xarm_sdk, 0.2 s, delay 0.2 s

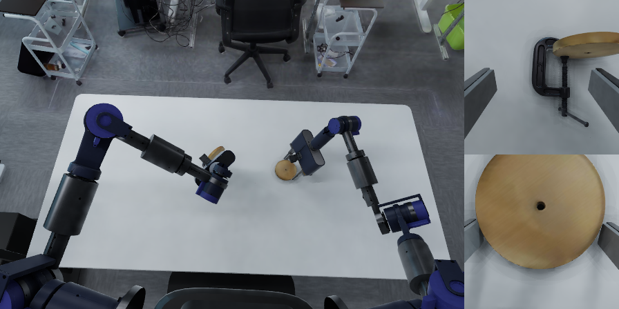R 561 -224 20, -11 33 -94, 94 34 0, 89. L 504 112 114, 42 21 -88, 69 -70 17, 71. Camera 17 15 1236, 44 1 -90, 5 -100 1
right.set_servo_cartesian([561.0, -224.5, 20.1, 179.7, -20.4, 109.7])
right.set_gripper_position(840)
left.set_servo_cartesian([504.4, 112.0, 114.2, 169.3, -26.1, 49.4])
left.set_gripper_position(667)

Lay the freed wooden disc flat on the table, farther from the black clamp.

right.set_servo_cartesian([561.8, -226.4, 19.4, 179.8, -20.3, 109.8])
right.set_gripper_position(850)
left.set_gripper_position(660)
